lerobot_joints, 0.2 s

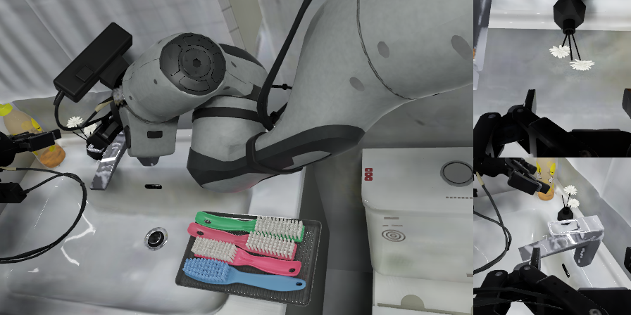R joints -98 -47 152 -80 -11 178 -146, 437 325 287, 57 63 -53, 75 -66 3, 85. L joints -83 -45 101 -150 0 197 58, 584 572 187, 77 -27 -58, 32 95 -2, 88. Camera -120 36 715, 66 14 -74, -12 -95 -29
{"right_j1.pos": -98.4, "right_j2.pos": -46.8, "right_j3.pos": 152.1, "right_j4.pos": -79.6, "right_j5.pos": -10.6, "right_j6.pos": 178.2, "right_j7.pos": -146.1, "right_grip.pos": 97, "left_j1.pos": -82.7, "left_j2.pos": -44.8, "left_j3.pos": 101.3, "left_j4.pos": -150.0, "left_j5.pos": -0.3, "left_j6.pos": 197.4, "left_j7.pos": 57.9, "left_grip.pos": 100}

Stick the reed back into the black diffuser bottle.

{"done": true}
